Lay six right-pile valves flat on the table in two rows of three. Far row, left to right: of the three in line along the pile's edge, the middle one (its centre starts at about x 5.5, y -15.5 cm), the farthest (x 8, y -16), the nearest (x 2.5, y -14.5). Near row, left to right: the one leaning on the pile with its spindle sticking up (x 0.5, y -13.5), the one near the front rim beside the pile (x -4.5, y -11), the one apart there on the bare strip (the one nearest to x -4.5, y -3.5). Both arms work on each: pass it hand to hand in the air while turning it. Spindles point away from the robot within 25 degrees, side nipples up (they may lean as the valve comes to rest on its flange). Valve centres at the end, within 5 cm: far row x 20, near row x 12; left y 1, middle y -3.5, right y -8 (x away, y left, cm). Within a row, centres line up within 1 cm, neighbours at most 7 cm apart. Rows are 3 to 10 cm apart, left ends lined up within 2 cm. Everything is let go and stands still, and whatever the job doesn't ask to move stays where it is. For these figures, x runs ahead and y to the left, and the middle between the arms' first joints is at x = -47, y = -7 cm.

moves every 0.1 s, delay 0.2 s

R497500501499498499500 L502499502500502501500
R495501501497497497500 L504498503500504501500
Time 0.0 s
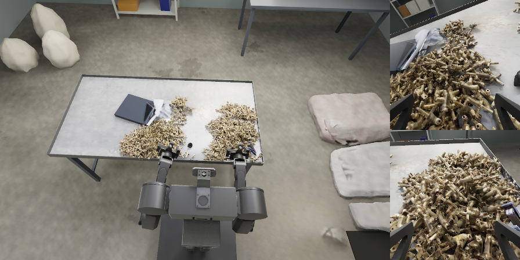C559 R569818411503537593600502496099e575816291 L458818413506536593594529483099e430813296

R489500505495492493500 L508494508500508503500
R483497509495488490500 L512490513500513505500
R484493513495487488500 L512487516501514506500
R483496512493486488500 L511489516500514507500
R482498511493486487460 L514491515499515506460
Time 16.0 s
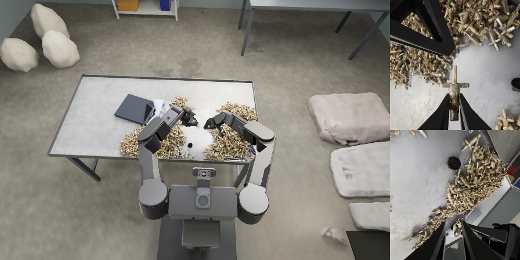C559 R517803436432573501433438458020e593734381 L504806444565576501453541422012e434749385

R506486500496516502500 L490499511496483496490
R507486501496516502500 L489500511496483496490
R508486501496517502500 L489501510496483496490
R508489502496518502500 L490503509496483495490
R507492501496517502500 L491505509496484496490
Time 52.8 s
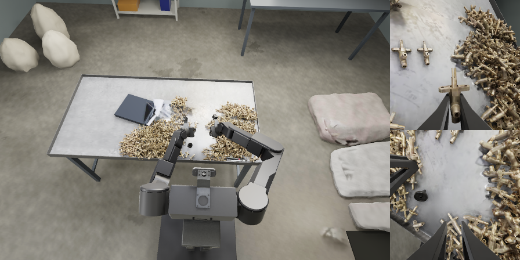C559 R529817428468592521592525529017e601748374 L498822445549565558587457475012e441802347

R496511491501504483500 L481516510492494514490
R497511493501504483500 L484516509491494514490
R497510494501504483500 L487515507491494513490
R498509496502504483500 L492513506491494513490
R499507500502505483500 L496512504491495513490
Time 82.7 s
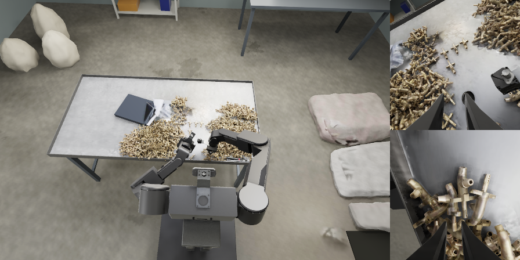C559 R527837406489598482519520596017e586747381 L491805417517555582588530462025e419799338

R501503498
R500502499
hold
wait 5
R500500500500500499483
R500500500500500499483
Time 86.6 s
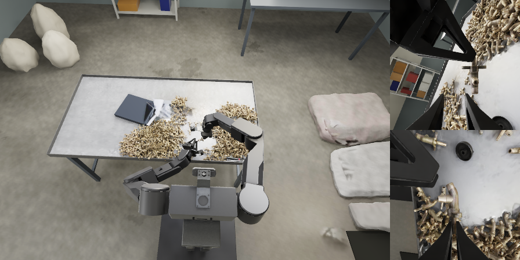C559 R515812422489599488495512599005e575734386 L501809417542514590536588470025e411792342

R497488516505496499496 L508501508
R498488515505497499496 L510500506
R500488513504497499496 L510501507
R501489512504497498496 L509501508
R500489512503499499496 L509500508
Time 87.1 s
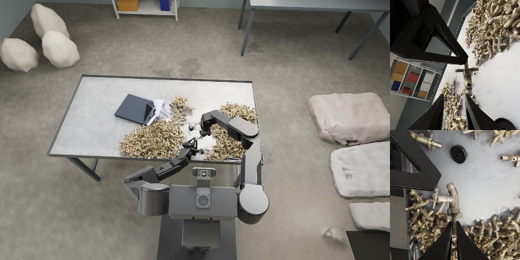C559 R514811425492599491487508599005e570733387 L502810419542513590535589470025e412792344

R500488510 L508500505
R502489509 L507501503
R503489508 L506501503
R503489508 L506500502
R503489508 L506500502
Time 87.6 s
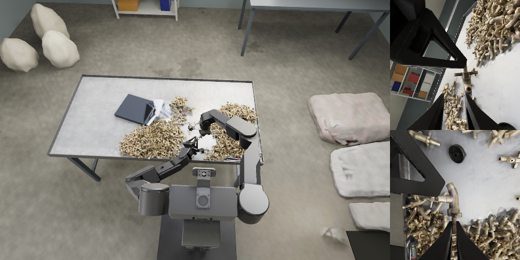C559 R513811426493599492485507599005e568732387 L502810421542513590535589470025e414792345

R503491506 L507500502
R503496503 L505499502
L503500501
hold
hold
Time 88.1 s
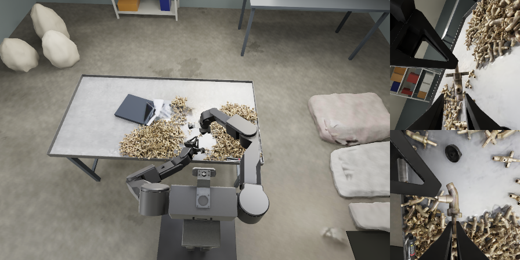C559 R513809428493600493485506599005e569731387 L504810421542513590536588470025e414793345

hold
R502500501
R502499501
hold
hold
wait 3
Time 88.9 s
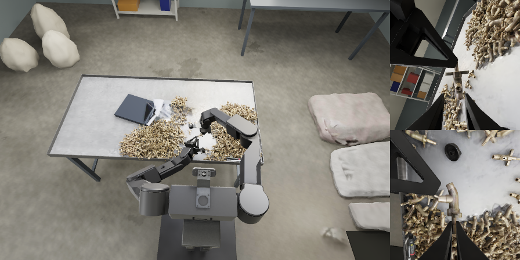C559 R514809428493600494486505599005e569731387 L504810421542513590536588470025e415793345

L500501500499500499500
L500502500499500498500
L500502501499500497500
L501504501498500497500
L501505504499499498500
L502505506499499498500
L503504508
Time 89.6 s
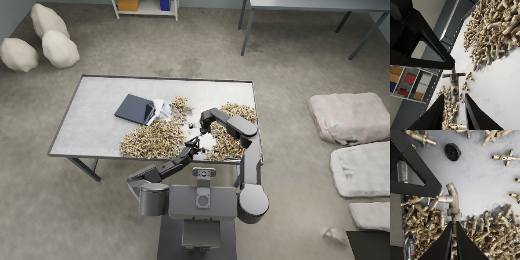C559 R514809428493600494486505599005e569731387 L506812422544514589539586467025e416793346

L501501509
L500498510
L500498510
L500499510
L499499507
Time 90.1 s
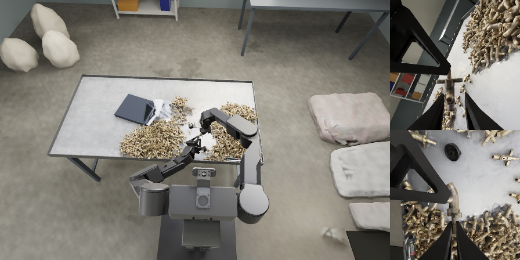C559 R514809428493600494486505599005e569731387 L508813425544514589540586467025e419794347

L498498506
L498498504
L498498504
L498497503
L498497503500499499474
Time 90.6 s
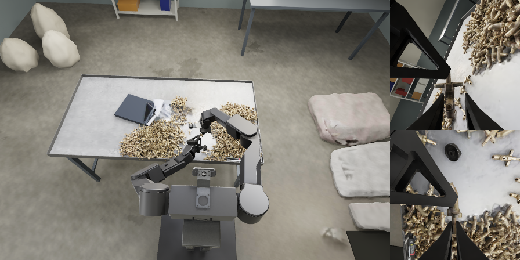C559 R514809428493600493486505599005e569731387 L508813426544514589539586467025e420794348

L498498503500499499474
L499500501500500500487
L499500501500500500489
L499500501500500500489
L499500501500499500489
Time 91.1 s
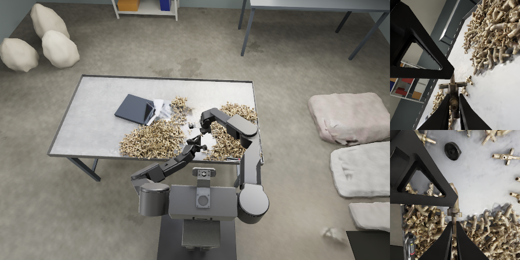C559 R514809428494600494486505599005e569731387 L508812426544513589540586467012e420794348

R499500500500500500533
R499500500500500500533
R499500500500499500525
R499501500500499500506
R500495501 L499500499
R500489501
R502481501 L495504500
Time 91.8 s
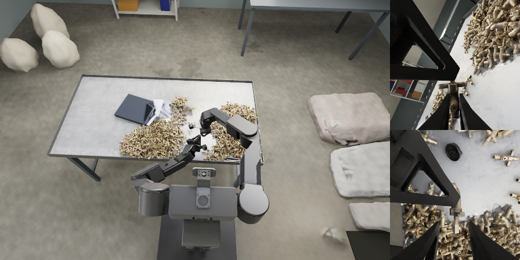C559 R514809428494600493485506599036e569729387 L508812427543514589540586467012e420794348

R504477500 L490507501499499499490
R509483494501497501500 L482512506495495497490
R511490488502495501500 L478515509491493495490
R512498480501492501500 L478516511488490494490
R511500476501490502500 L478514513487489493490
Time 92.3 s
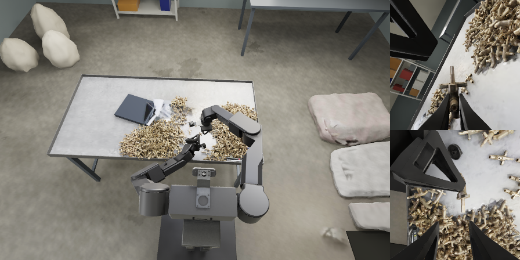C559 R517800426494600495482504598036e574725386 L505814429540516590547581464012e420794348

R511501475502490502500 L482513514488489492490
R512503474501491502500 L487513513488489491490
R511508473500491502500 L491515513487489491490
R511514473501490502500 L491516514487489492490
R510520471500490502500e523523492 L493515515488489491490
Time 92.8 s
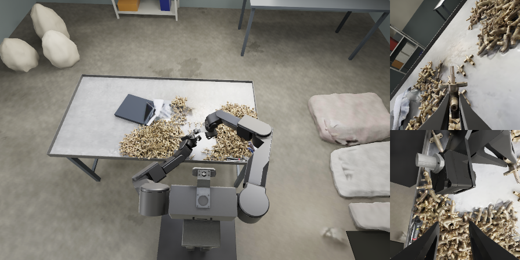C559 R522800416492600499467499594036e586726383 L496820437525533591565564458011e423796347

R509527467498491502500e521529492 L495515515488489491490
R507529467498492502500 L497512515488489492490
R507526469499491501500 L498508516488488492490
R505523473499491502500 L500505516488488491490
R503524473498491502500 L502506514489489491490
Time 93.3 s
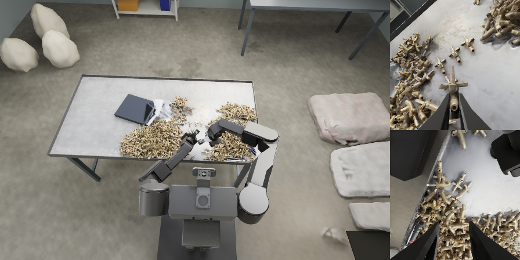C559 R526809406491600502453494588036e594733380 L494829442514553584581542460011e431798349

R502525475499491502500 L503506513489489491490
R501525476499491502500 L503507511488489491490
R499524476498492502500 L503505511488489491490
R499524478499492501500 L503504510488489492490
R498523480499492501500 L503503509488488492490
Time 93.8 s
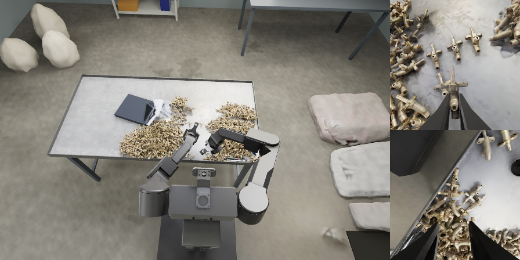C559 R526819397488599504438490578036e598742377 L496833447508571570594518472011e443798354

R497521481499492501500 L503502507489489492490e520497509
R498515486499495501500 L502500505493494494490
R496512486498495501500 L501502504495495495490
R496512488499494501500 L499504503494494496490
R495513487498495501500e499517496 L502503504495495497490
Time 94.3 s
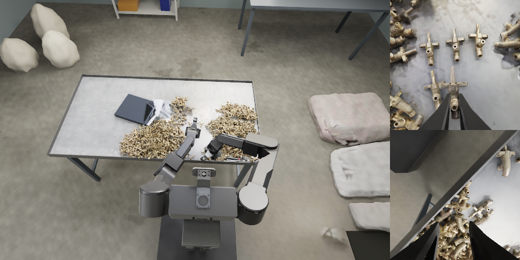C559 R526824394487599504431488571036e598747376 L498835449507580560598504483011e450797357

R495513486498497501500e499517496 L505502504498498498490
R493513487498498502500 L504504503499499499490
R495510488498497501500 L500504501
R495508489 L501503501
R495508490 L502503502
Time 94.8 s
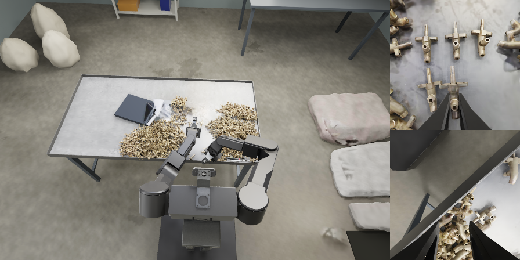C559 R525827392486599504428487568036e598750375 L499838449506583555599501487011e453796358

R495508490 L502503502
R495508490 Le498496504
R495507490 L500498502
R495507490 L498496503
R496505492 L496497503
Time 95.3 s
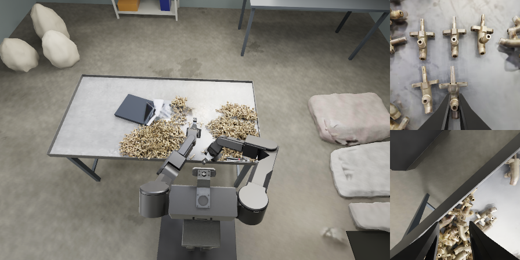C559 R525828391486599504428487568036e598750375 L500839449508583555599499488011e453796359

R498502496 L496498503
L497498502
L496499502
L496500501
L496500501
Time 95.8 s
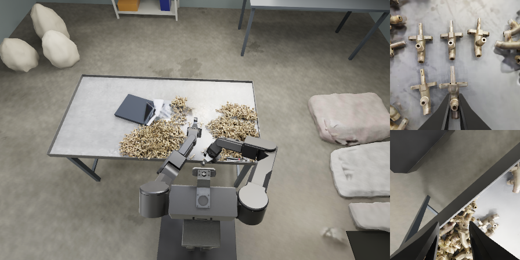C559 R524829390485599502427488567036e597752375 L500838449507583555599500487011e453796359

L497500500
hold
hold
hold
L501502500
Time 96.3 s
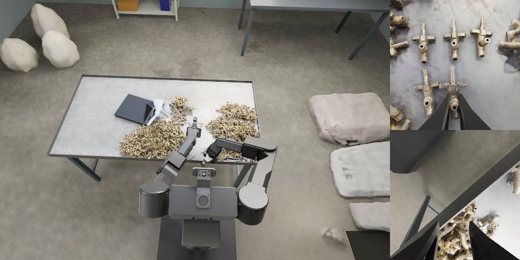C559 R524829389485599502427488567036e597752375 L500838450507583556599500487011e453795360

L502504501499500500490
L503506501499501501490
L505507501
L506505500
L505505500
L507504500
L508503499
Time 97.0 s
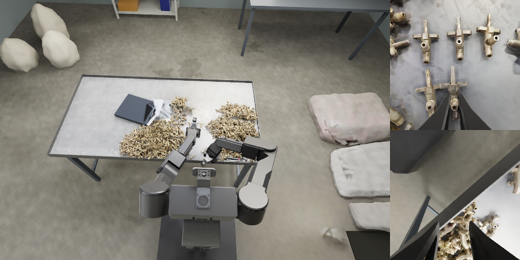C559 R524829389485599502427488567036e597752375 L498841451505583555599502488011e453795360

L509502498e501497504
L509501499e501497504
L505499500
hold
hold
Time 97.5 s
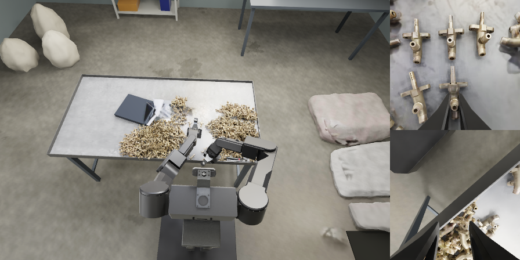C559 R524829389485599502427488567036e597752375 L500842450506583555599501486011e453794361

L502501499
L502501499
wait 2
L500501500499501500516
L500501500499501500516
L500500500500500500514
hold
R497500499 L501494499
R493500498 L500489499
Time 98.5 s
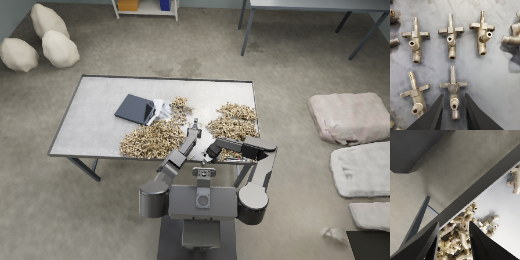C559 R524829390485599502427488567036e596752376 L500842450506584554599501486026e453794361

R483501500 L501481498
R475501502 L498476498
R472502507 L491470495502501496500
R474503512 L486468491502502493500
R483502513 L486472492503502493500
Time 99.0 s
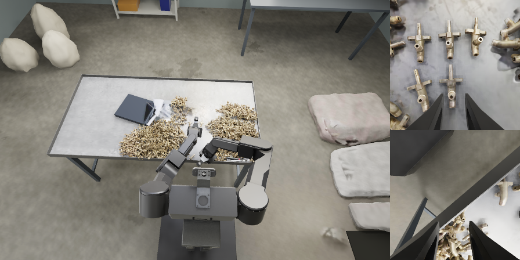C559 R514829389484599502426486566036e590753378 L501833449508584553599500486026e450794360

R487501514 L484477487502502493524
R488500516 L485475483501502491524
R485500518 L481469484502502490514
R490498515 L485478491502501493500
R492497517502502498500 L484481490502502492500
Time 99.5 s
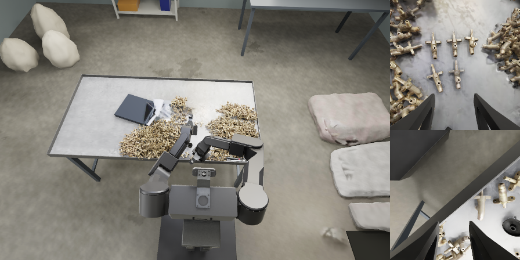C559 R504830392484599500426487567036e579754381 L494819443522581554597485482049e440796356

R493497520502502498500 L486484484501503490500
R491496521502501499500 L478484485502501492500
R493497520503501499500 L480488487501502491500
R498498519503502499500 L486491489501502490500
R499499517503502499500 L486495489501501492500
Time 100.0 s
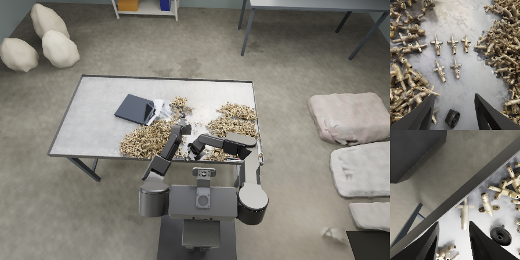C559 R498831396484599500427488567036e572754382 L487810438539575554592468477050e431798349

R500498514502501499500 L489499491501501495500
R501499511 L490500492501501495500
R502500511502501498500 L492501493500502493500
R503501510502501498500 L489503493500501493500
R502501509e499501500 L489504494500500495500
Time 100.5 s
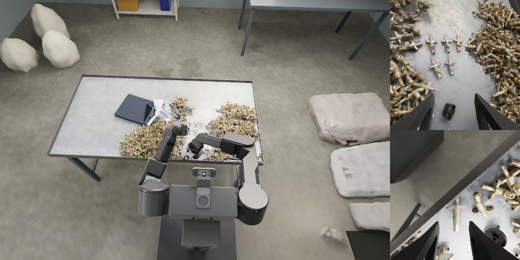C559 R496832398484599500427488567036e569754383 L484808436549569553587458473050e427799345

R503503508e500503499 L491505494499500496500
R501505507 L493504494500501495500
R501505504 L493504496
R501503503 L492506496
R501501504 L495504497
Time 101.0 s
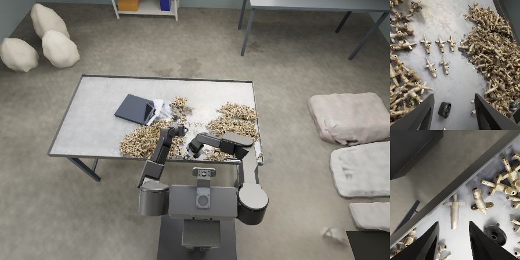C559 R497834399485599501426488566036e569755383 L482807435556564553582451472050e425801342

R502501504 L496504497
R502501504 L496504497
R502500504 L496504497
R502500503 L497503498
R501500502 L498501499
R501500502
hold
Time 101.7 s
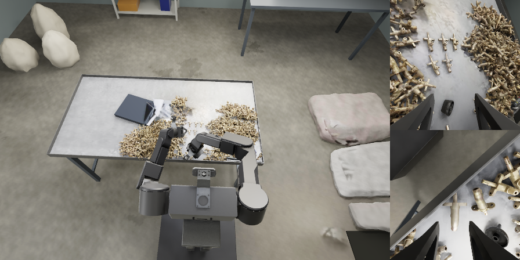C559 R497834400486599502427488567036e568755383 L481809434556564552583451472050e424801340

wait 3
R500502500
R500504501
R500507500
R499509498
R499510496
R498509497
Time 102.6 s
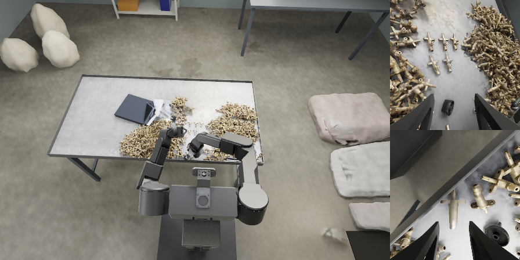C559 R497836401485599502427488567036e568756382 L481809434556565552583451472050e424801340

R499509497
R499508497
R500507496
R500505497
R500504497
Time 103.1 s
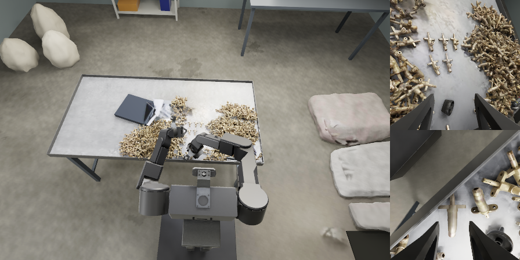C559 R497838401485599502427487568036e567757382 L481809434556565552583451472050e424801340

R500503497
R500503496
R500503496
R499502497
R499501498
hold
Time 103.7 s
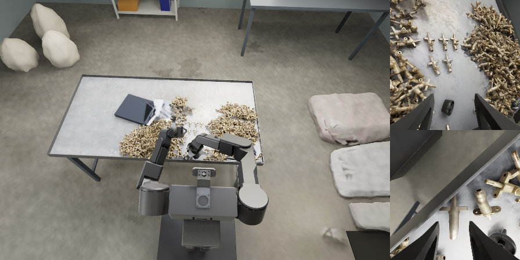C559 R497839401485599502427488567036e567757382 L481809434556565552583451472050e424801340

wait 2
R500501500
R500502500
R500503500
R500503500
R500502500500500500464
R499500500500500500464
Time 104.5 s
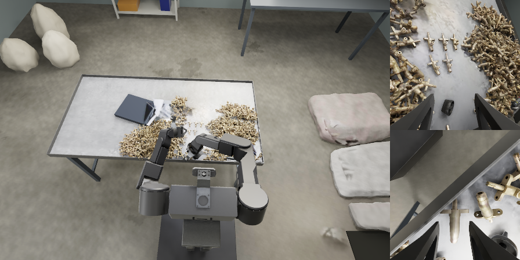C559 R497840400485599502427488567036e566758382 L481809434556565552583451472050e424801340

R500500501501500500479
R499500500500500500490
R499500500500500500490
R499500500500500500490
hold
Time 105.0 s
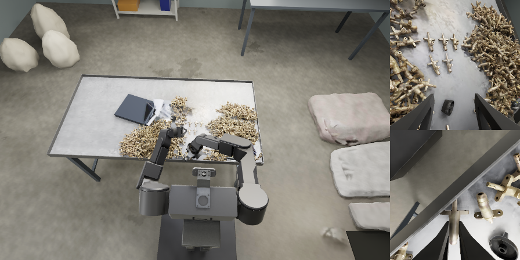C559 R496840400485599502427488567011e566758382 L481809434556565552583451472050e424801340

hold
R500494500 L501500499
R500488500 L503500499500501498500
R500480502 L507500497500501496500
R500473503500500502490 L508500497500501495500
R500472504497503506490 L512500496500502493500
R502476505495505508490 L513500496500502492500
R507482508493509510490 L515500496500502492500
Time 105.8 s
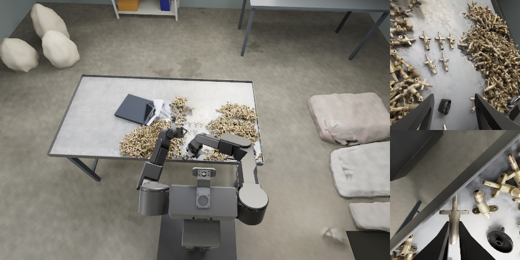C559 R496834400483599499430488570011e569757382 L483808432561560551578446470050e424802339

R509483512492512512490 L517501496500502492500
R514485516491514512490 L517501496500502492500
R515487516490514511490 L516502496500501492500
R514490515490515511490 L516502496500501492500
R514491514490515511490 L517502495499502492500
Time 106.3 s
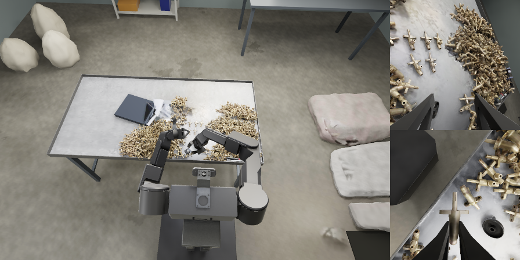C559 R497826402462592488446488583011e578756380 L487808430569552550570437467050e426804336

R515491513489515511490 L516501496499502492500
R515490515489515511490 L516501497500502492500
R515490515490515512490 L516501496500502492500
R515491515490515511490 L516502496499502492500
R516491514489515511490 L516502496499502492500
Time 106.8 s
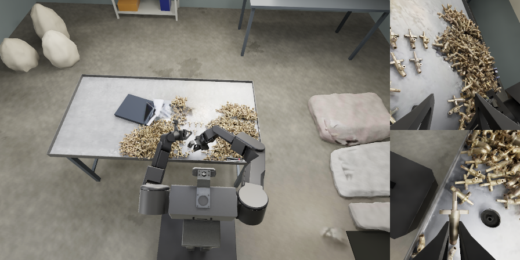C559 R500822406440578482467497594011e586759377 L492807428577543548561429464050e429806334

R515491515490515511490 L516501497500501492500
R516491515490515511490 L515502496500501492500
R517491514489515511490 L515502495499502492500
R516491515489514511490 L514502497499502492500
R516491514490514511490 L514501498500502492500
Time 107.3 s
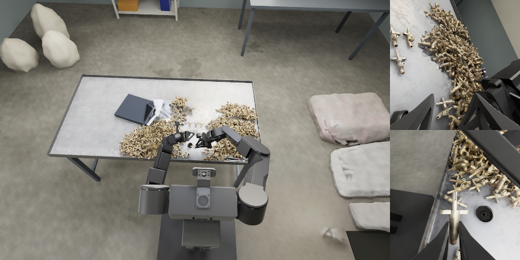C559 R503817409421559484488512599011e593764372 L497807426583533545551423462050e432808332

R515490515490515510490e516513486 L514502497499502492500
R516491512490514511490e517514484 L513502497499502492500
R514491512490515512490 L512502497499501492500
R515492512489515510490 L512502498499501492500
R515491510490513511490 L512502497499502492500
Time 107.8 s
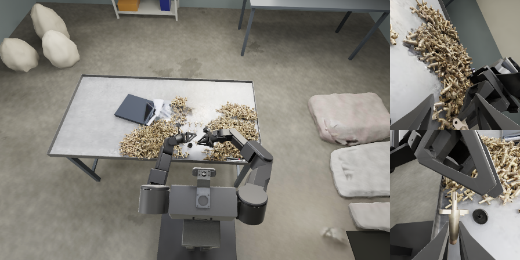C559 R506812414408538495507531595011e598770366 L500807425588522543540417460050e435809331

R513491508491512511490 L512502498499502492500
R511492507490513511490 L511502498499502492500
R512492506490513512490 L511502498499502492500
R512493506491513512490 L511502498499502493500
R511495506491513511490 L510502498499501492500
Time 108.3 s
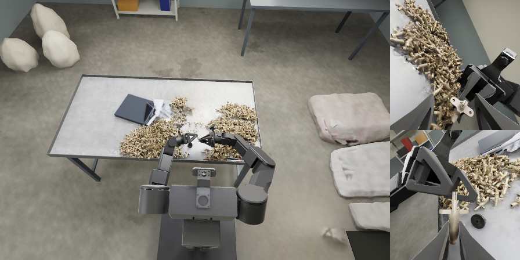C559 R509810418402519511519551584011e601776360 L503807423591511540528414459050e437810330

R510494505490512512490 L510501499499501492500
R510494504491512512490 L510503499499502492500
R510495505491513511490 L509502499500502492500
R510495503490512512490 L509502500499502493500
R509494503491512512490 L509500500499502492500
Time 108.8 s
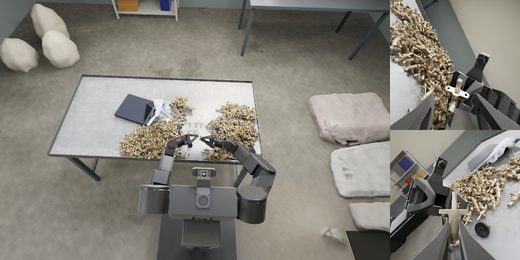C559 R510810420404503529523568569011e602782353 L504807422593501538518411457050e439811330

R509494504491513511490 L510499501500502492500
R507492502491512512490 L512499503499502494500
R506491501491511512490e500517479 L514499505499501495500
R505492502492510511490e499515481 L515495506500501497500
R502491501494509511490 L515493507
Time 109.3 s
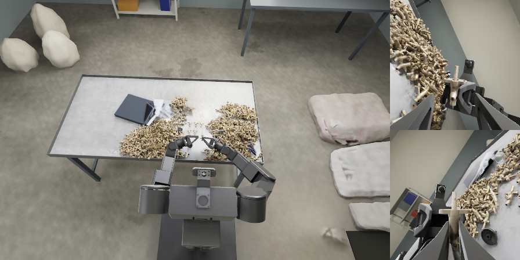C559 R514810422415492552521585548011e603790345 L506809421593492535508409459050e442811330

R497490500496507509490 L514492506
R499488501497505507490 L515493506
R500490501498503505490 L517495505
R501491502499503504490 L515494505
R501491502500502503490 L513494503
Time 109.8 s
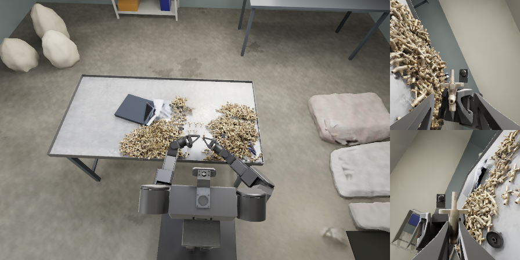C559 R514810422422488561516591538011e602794339 L509808423593491536507409459050e444811331

R500492500 L511495502
R500492501 L511495502
R500492502 L510495502
R500492501 L511495502
R500494501 L508495502
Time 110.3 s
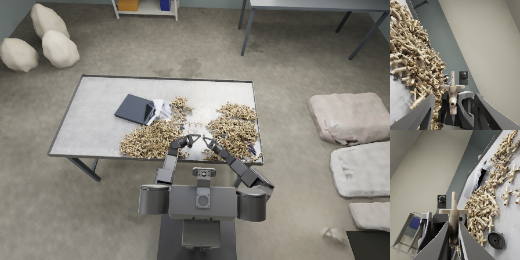C559 R514809422423487562516591538011e602794339 L510807424593491536507409459050e445811332

R500496501 L504499501
hold
hold
hold
hold
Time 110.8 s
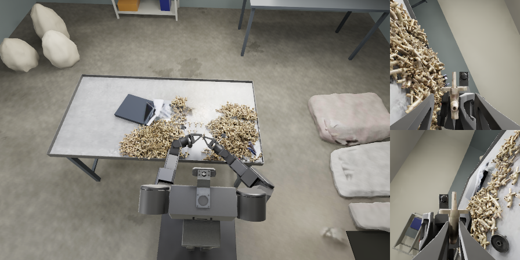C559 R514808422423486562515591539011e602795339 L512807424593491535506409458050e446811333

L502499501
L504499502
L507498504
L508499504
L507499503
L506500503
L506500503
